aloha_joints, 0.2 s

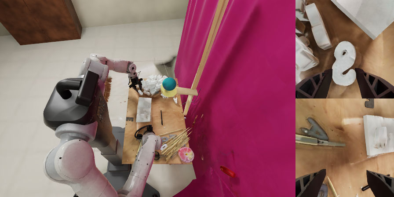R joints -50 -56 10 -102 -44 -19 49, 272 62 102, -5 51 -86, 10 86 51, 56. L joints 122 -34 -101 -62 -6 -11 -54, 184 521 19, 27 -32 -91, -76 -65 0, 31. Camera 256 -292 1060, 1 57 -82, 100 -2 0
[2.127, -0.598, -1.756, -1.078, -0.109, -0.194, -0.951, 0.39, -0.879, -0.969, 0.174, -1.781, -0.764, -0.335, 0.847, 0.71]

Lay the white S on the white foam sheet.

[2.179, -0.587, -1.795, -1.122, -0.126, -0.174, -0.956, 0.23, -0.879, -0.969, 0.174, -1.781, -0.764, -0.335, 0.847, 0.72]
